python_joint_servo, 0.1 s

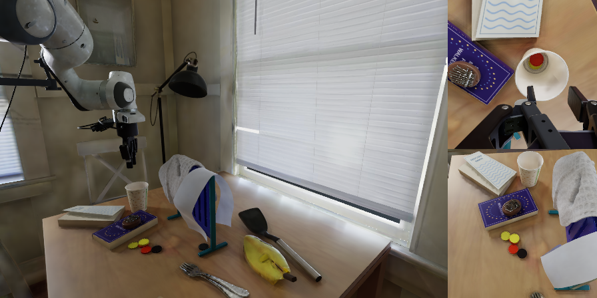R joints 16 35 21 -94 -17 126 86, 569 387 202, 1 1 -100, 67 75 2, 41. Camera 192 -506 481, 69 69 -24, 71 -71 -1
arm.servo_j([0.287, 0.607, 0.371, -1.639, -0.288, 2.201, 1.504])
arm.gripper.move(0.041)

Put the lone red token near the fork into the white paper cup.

arm.servo_j([0.283, 0.599, 0.372, -1.644, -0.281, 2.183, 1.496])
